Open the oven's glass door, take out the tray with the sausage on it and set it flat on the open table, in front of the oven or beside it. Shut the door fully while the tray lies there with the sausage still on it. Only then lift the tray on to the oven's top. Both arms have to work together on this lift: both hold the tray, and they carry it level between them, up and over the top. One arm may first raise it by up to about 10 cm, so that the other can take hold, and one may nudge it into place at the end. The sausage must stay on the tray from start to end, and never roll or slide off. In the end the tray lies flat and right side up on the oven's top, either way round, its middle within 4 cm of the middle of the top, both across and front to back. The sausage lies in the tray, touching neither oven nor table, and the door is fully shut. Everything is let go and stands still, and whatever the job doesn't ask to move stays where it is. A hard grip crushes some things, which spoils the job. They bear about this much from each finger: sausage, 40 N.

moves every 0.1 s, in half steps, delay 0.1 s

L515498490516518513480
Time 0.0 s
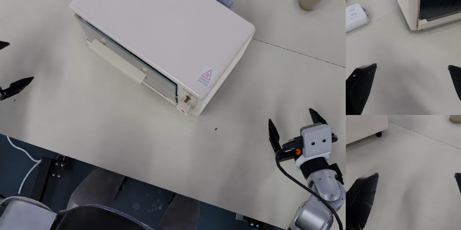C579 R560692287479537590597495525082e544678208 L423681313564554554559510420082e402664244

L533498481532538526480
L563482480546554540481
L582468485549560543491
L603452495551562544495
L614440501551562544500
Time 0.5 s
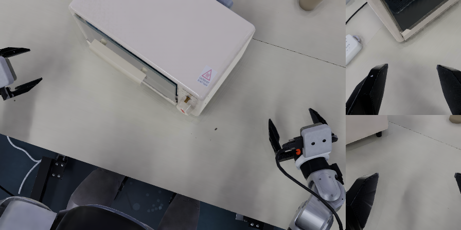C579 R560692287479537590597495525082e544678208 L434678310568555548528541413055e402664244

L615440498551560544500
L610444492550560545500
L604446469546556542489
L599444451543554539489
L564466460526534524493
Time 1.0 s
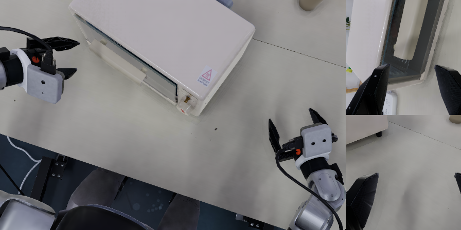C579 R560692287479537590597495525082e544678208 L458663307569561539472572436048e403655255

L528486483512514508500
L504500499
hold
L500496504
L500496504
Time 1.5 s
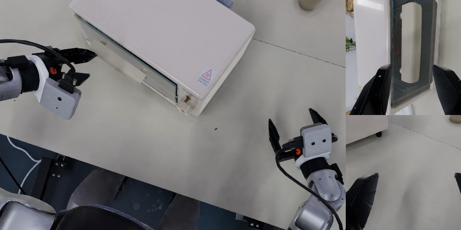C579 R560692287479537590597495525082e544678208 L464661303568563537460574446044e403651257

L499498503
hold
L508514514
L515530527
L517544534
L517548532498500505500
L514540525498500505492
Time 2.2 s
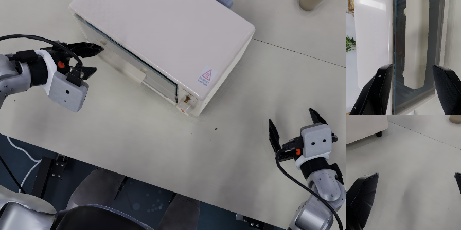C579 R560692287479537590597495525082e544678208 L467664308569562538462576447044e404651259

L509534518498500505492
L507528512499500503489
L509522512498500501493
L507512508
L504504505
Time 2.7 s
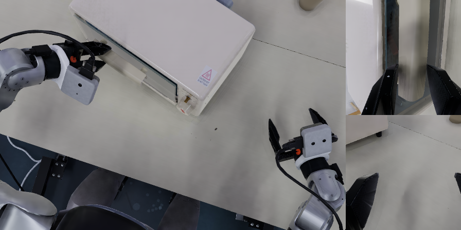C579 R560692287479537590597495525082e544678208 L469670311568564537460574446031e406653262

L495502491509500495500
L486506480517500489500
L474510465528500483500
L468514457531502481500
L467520453537502479500
